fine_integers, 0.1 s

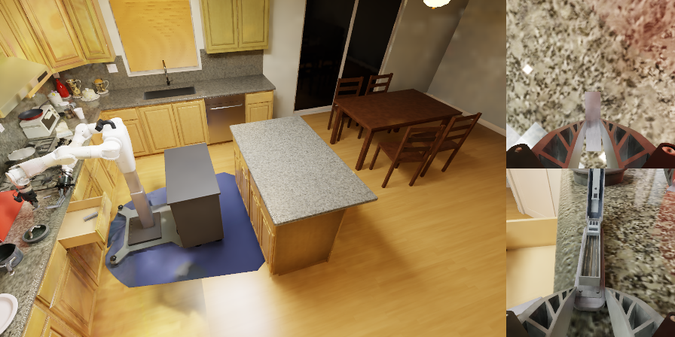R 442 259 7, 12 86 -50, 99 -14 -1, 27. L 573 383 60, 8 8 -99, 71 -71 0, 11. Camera -608 2021 1444, -22 -74 -64, -96 28 0
44184,25933,748,-17124,-14851,-9807,2687,57291,38266,6030,-28565,-11812,-1694,1120

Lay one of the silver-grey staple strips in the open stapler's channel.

44299,25741,555,-17190,-14874,-9795,0,54588,36123,6734,-27772,-13851,-1237,472
